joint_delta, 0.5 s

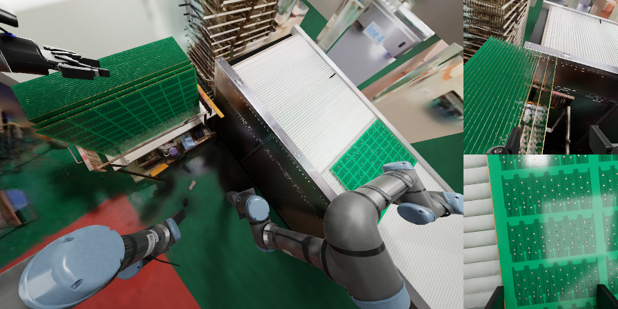R joints -182 -105 -84 -81 95 -105, -125 -900 13, 9 -1 -100, 22 -97 3, 88. L joints -75 -102 -67 -99 35 70, 649 115 274, 23 -79 -57, -87 -43 25, 70. Camera 182 -100 674, 18 -23 -96, -32 -93 16

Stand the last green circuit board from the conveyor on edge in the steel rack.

R475481538464563469499 L507496520504445399499
